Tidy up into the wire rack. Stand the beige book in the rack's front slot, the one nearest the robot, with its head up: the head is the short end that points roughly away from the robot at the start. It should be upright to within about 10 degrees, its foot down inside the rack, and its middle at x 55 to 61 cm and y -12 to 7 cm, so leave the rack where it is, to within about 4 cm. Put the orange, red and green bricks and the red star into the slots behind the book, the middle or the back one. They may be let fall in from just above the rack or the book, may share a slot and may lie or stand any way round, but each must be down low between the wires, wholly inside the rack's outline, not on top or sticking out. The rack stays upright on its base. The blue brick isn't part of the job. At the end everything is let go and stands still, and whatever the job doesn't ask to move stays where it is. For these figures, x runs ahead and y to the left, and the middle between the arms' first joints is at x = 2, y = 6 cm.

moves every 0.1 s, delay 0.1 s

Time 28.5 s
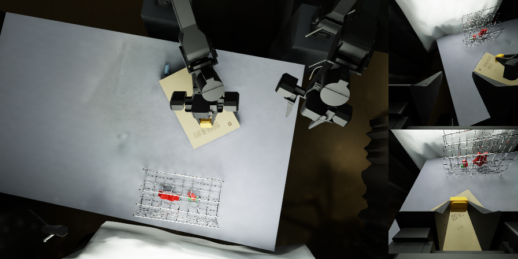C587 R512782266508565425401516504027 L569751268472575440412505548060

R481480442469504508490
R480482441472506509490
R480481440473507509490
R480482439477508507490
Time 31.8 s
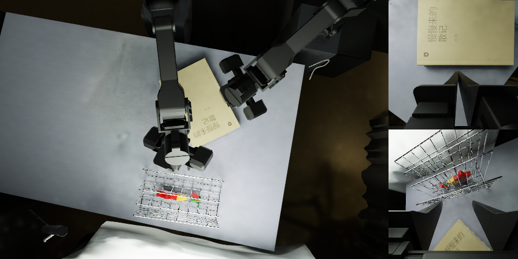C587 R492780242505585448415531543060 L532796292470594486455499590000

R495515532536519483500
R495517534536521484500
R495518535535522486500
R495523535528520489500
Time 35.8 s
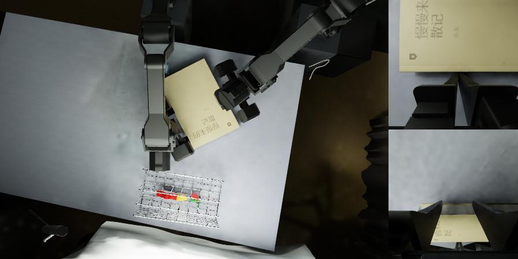C587 R491807268525596513455500589060 L529807291470594485456500590000

R511501506502499497500 L491492495497501504500
R511501505502499497500 L491492495497500503500
R511491505502499497500 L491483494497501504500
R511483505502499497500 L490474492497501504500
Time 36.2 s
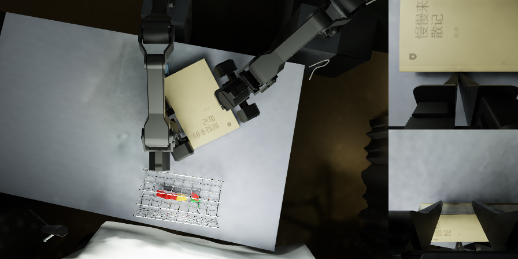C587 R491807268525596513455500589060 L529806291470594485456500590000

R508473505497506495500 L492465487493508502500
R505466505492512493500 L494460482488514500500
R504465506489517492500 L496461476485520499500
R504466505488519492500 L494462475484522499500
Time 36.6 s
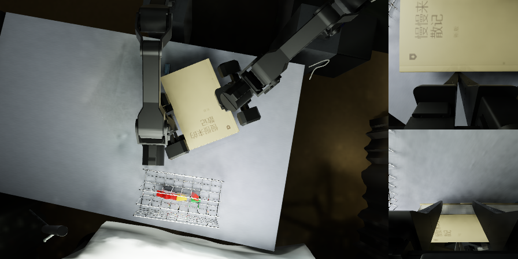C587 R490797269528596502467508594060 L530796286470594482468508594000

R505468504486519493500 L493464473484523500500
R505469503486518494500 L492466474484523501500
R506469501484518495500 L490468474483522502500
R506468499483517495500 L488468475483522502500
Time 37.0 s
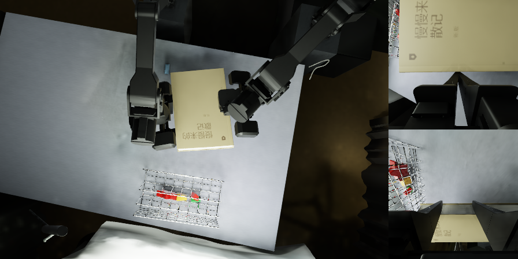C587 R487784270529592474495528596060 L531785275467590473497527596000

R506466494481512497500 L486465475480518504500
R506463488478508499500 L485464475478514505500
R506461482476502500500 L484464478477508506500
R507462479475498500500 L484463480476504507500
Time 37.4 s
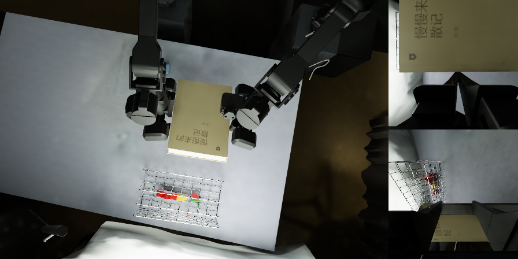C587 R485772266520581445513553584060 L529774263459580456514553584000

R507462476475496501500 L483465480476503507500
R507463475475496502500 L484466479476503506500
R507464475475496502500 L483467478476504506500
R507465475474496501500 L481467478475504506500
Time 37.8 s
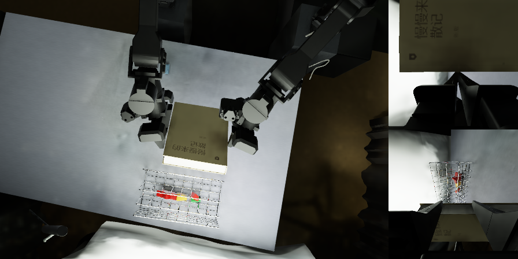C587 R483759256516560421509578561060 L526761251456559433510578562000

R507467473475495502500 L481468476475504506500
R508467471475495502500 L480469476476504506500
R507467468475495502500 L480470473477505505500
R508469467476495503500 L478471471477505505500
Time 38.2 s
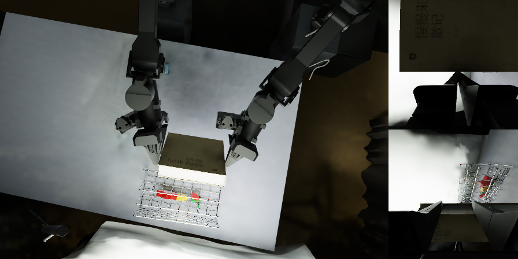C587 R480747243513531406505595531060 L523750238453531417506594532000

R508473466479494503500 L477475470479505504500
R509477467482494502500 L476479472482505504500
R510487475487494501500 L478489482488505502500
R513496483492495501500 L481496491492505502500
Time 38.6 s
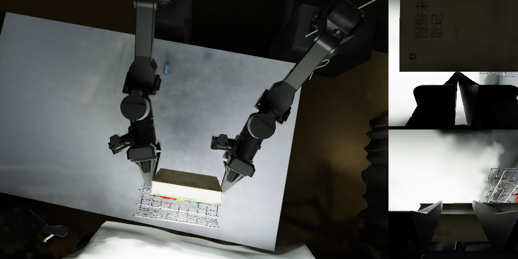C587 R476738229513505401501600505060 L519742223452507412502600507000

R515499492496495501500 L483500501496505501500
R517499498499494500500 L484499506498505500500
R518497501499494500500 L485497509499505500500
R518497502499494500500 L486497510499506500500
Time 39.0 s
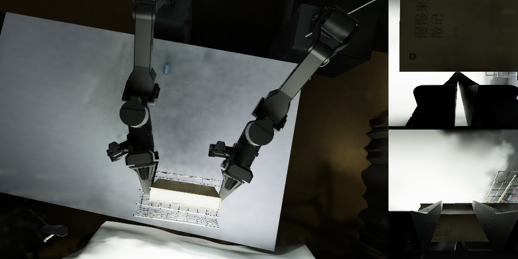C587 R475739226512501401500600501060 L518742219452502412501600502000

R518498502500494500500 L486498509499505500500
R518497501499495500500 L485498510500505501500
R518498501499495500500 L486497509500505501500
R518499501500494500500 L485498510499506500500
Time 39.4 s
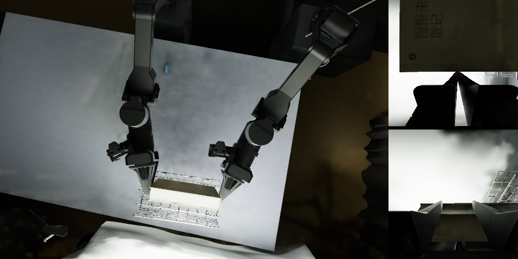C587 R475739226512501401500600501060 L518742219452502412501600502000

R517497502500494500500 L485498509499506500500
R517497502499494500500 L486499509500505500500
R517497501499495500500 L486498509500505500500
R518498501499495500500 L486497510499505500500
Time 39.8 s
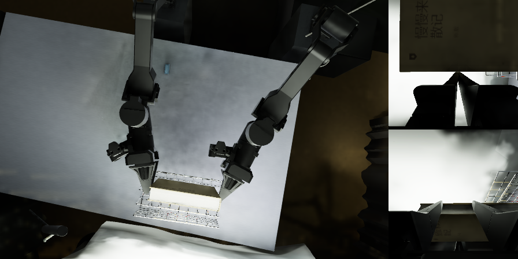C587 R475739226512501401500600501060 L518742219452502412501600502000

R518498501500494500500 L485497510499505501500
R517497502499494500500 L485498510499505501500
R517498501499495500500 L485499510500506500500
R517498501500495500500 L485498510500506500500
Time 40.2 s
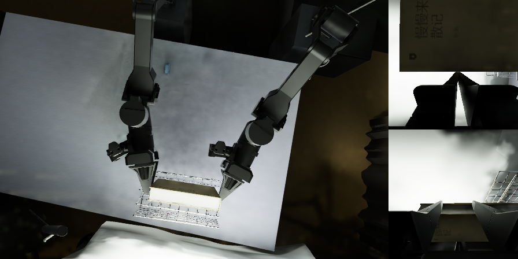C587 R475738226512500401500600501060 L518742219452502412501600502000

R518497501500494500500 L486497509499505500500
R517497501499494500500 L485498509499505500500
R518497502499494500500 L485497510499505500500
R518498502499494500500 L485498510500505500500
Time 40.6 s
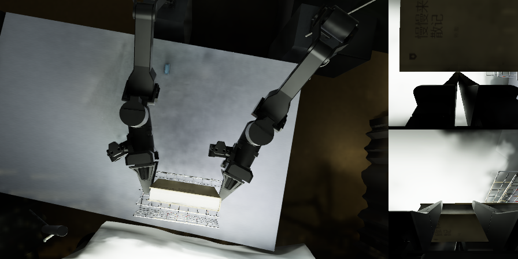C587 R475738226512501401500600501060 L518742219452502412501600502000

R517504502500494500500 L486504512500505500500
R516509503501493499500 L486508514501504500500
R516521502501493499500 L486521512501504500500
R516532501500494499500 L486531510500504500500
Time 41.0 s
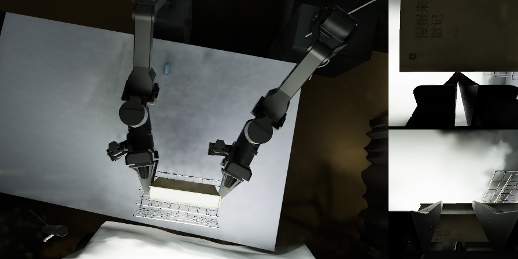C587 R475742226513501401501600502060 L518745220453503412502600503000

R517538500500495500500 L486537509499505500500
R517541500500495500500 L485538509499505500500
R517537500499494500500 L485536509499505500500
R517534500499494500500 L486533508499505500500
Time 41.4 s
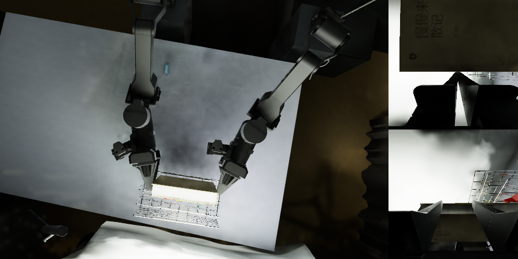C587 R475757226514502401501600502060 L518761221453504412502600503000

R518528501500494500500 L486526509499505500500
R517522501500495500500 L486520508500505501500
R517513501499495500500 L485511508499505501500
R517508500499495500500 L486506509499505500500
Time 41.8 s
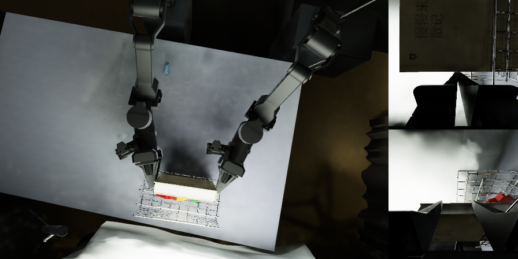C587 R475768227514502401501600502060 L518772221454504411502600503000

R517502500499494500500 L485501510499506500500
R518501501500494500500 L486500509500505500500
R517500501500495500500 L486499508500505500500
R517501501501495500500 L485499509500505501500
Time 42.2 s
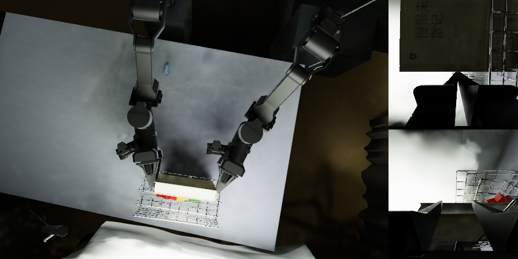C587 R475769226514500401501600501060 L519772220454503411502600502000

R517501501501494500500 L485499510500505500500
R518500501500494500500 L485498510499506500500
R517500501500495500500 L485499509499506500500
R518501501500494500500 L486499509500505500500
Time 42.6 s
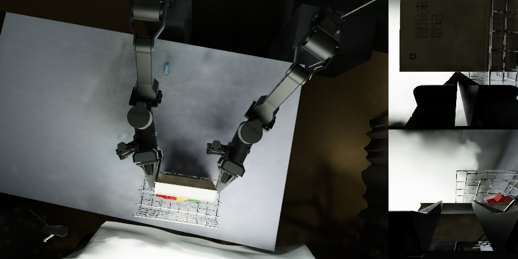C587 R475769226514501401501600501060 L519772220454503411501600503000

R517500501500494500500 L486499509500505500500
R517500501500495499500 L485498509499505500500
R517500501500495499500 L485498509499505500500
R517501501501495500500 L486498509500505501500
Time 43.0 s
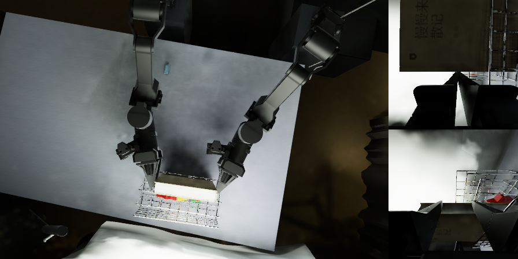C587 R475769226514501401501600501060 L519772220454503411502600502000

R517500501500494500500 L486499509500505500500
R517501501500494500500 L486499509500505500500
R517501501500494500500 L485498509499506500500
R517501501501495499500 L485499509499506500500
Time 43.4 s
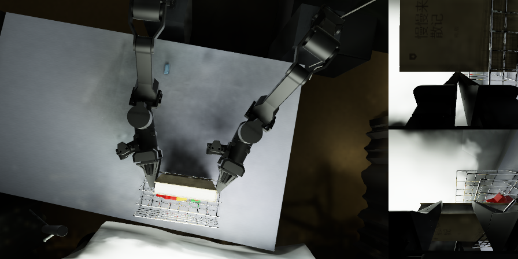C587 R475769227514501401501600501060 L519772221454503411502600503000

R517500501500495500500 L485499509500505500500
R511502501501496500500 L490500506500503500500
R505504501501498499500 L494501504500502500500
R497504501501500499500 L502504500501501499500
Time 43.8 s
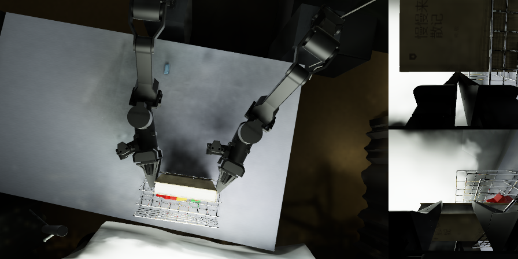C587 R475769227514501401501600501060 L519772220454503411501600502000

R489505502501502499500 L508505497501499499500
R482504508502505499500 L517502502501499499500
R475502514503508500500 L525501506502498499500
R480497529505509500500 L528497521504499498540
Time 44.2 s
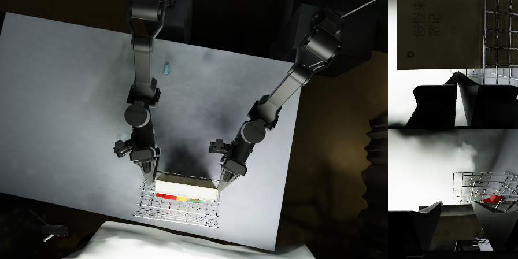C587 R472771229512503401502600503060 L522774222453505412503600504000

R486496542507508499500 L525494535505501496540
R494495543507505499500 L518495540506503496540
R498494537506504499500 L513495535505503496530
R501496526504502499500 L507496525503503498512
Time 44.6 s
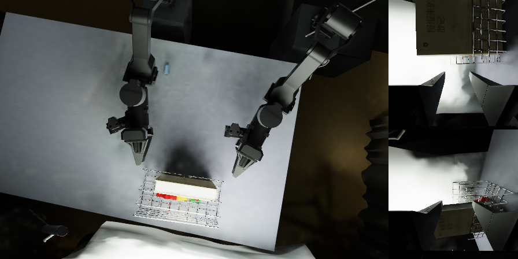C587 R466768244502511401504599511060 L531771234452513413507599511051

R501498517 L504497517502502498505
R501499508 L502499507
R501500503
hold
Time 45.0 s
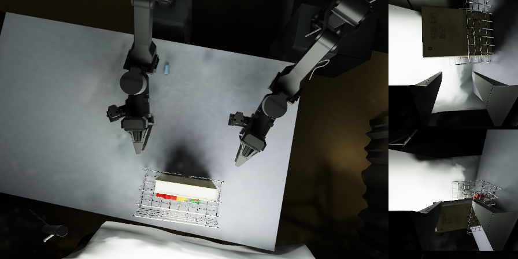C587 R467767250501514401504599514060 L532770240450516415509599513059

hold
hold
hold
hold
